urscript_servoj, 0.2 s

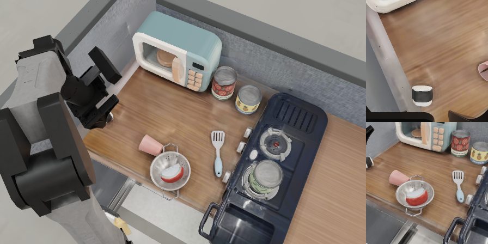R joints 49 112 81 -55 24 74, 262 257 53, 35 -22 -91, -44 -90 5, 66. Camera 64 -106 757, 37 20 -91, 48 -88 0
servoj([0.8612, 1.9601, 1.4194, -0.9657, 0.4235, 1.2954])
rq_move(27)

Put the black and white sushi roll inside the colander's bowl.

servoj([0.8309, 1.9734, 1.3909, -0.8715, 0.4125, 1.2455])
rq_move(28)
